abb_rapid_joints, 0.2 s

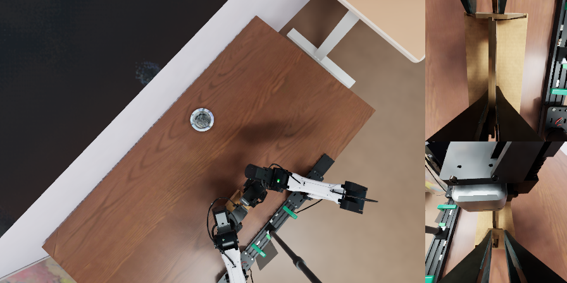R joints 27 74 44 -31 -45 -52, 199 -20 156, 0 77 -63, 100 0 0, 20. L joints -35 78 55 -56 14 53, 193 73 125, 1 -30 -95, -100 -2 0, 5. Camera 358 -5 1345, 10 -9 -99, -75 -66 -1
T_ROB_R: MoveAbsJ [27.2,73.9,43.6,-30.9,-44.8,-51.9], vmax, fine, tool0;
T_ROB_R: g_MoveTo 20.2;
T_ROB_L: MoveAbsJ [-34.9,78.3,54.9,-55.9,13.9,53.5], vmax, fine, tool0;
T_ROB_L: g_MoveTo 5.3;

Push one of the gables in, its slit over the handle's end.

T_ROB_R: MoveAbsJ [28.0,74.0,41.5,-29.8,-43.3,-50.9], vmax, fine, tool0;
T_ROB_R: g_MoveTo 20.0;
T_ROB_L: MoveAbsJ [-34.7,78.1,55.4,-55.9,15.3,53.8], vmax, fine, tool0;
T_ROB_L: g_MoveTo 0.0;
